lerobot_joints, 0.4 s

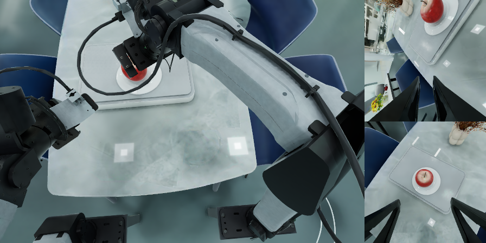R joints 35 108 104 -50 0 0, 404 52 224, 48 34 -81, 57 -82 0, 97. L joints 3 50 37 -28 0 60, 287 245 171, 75 3 -66, -54 -53 -65, 28. Camera 52 -7 611, 39 -6 -92, -7 -100 4
{"right_j1.pos": 34.8, "right_j2.pos": 108.3, "right_j3.pos": 104.4, "right_j4.pos": -50.4, "right_j5.pos": -0.1, "right_j6.pos": 0.0, "right_grip.pos": 99, "left_j1.pos": 3.0, "left_j2.pos": 50.3, "left_j3.pos": 37.1, "left_j4.pos": -27.6, "left_j5.pos": 0.1, "left_j6.pos": 60.3, "left_grip.pos": 28}

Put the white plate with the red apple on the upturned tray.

{"right_j1.pos": 34.8, "right_j2.pos": 107.1, "right_j3.pos": 104.3, "right_j4.pos": -50.1, "right_j5.pos": 0.0, "right_j6.pos": 0.0, "right_grip.pos": 100, "left_j1.pos": 3.0, "left_j2.pos": 50.3, "left_j3.pos": 37.1, "left_j4.pos": -27.6, "left_j5.pos": 0.1, "left_j6.pos": 60.3, "left_grip.pos": 29}
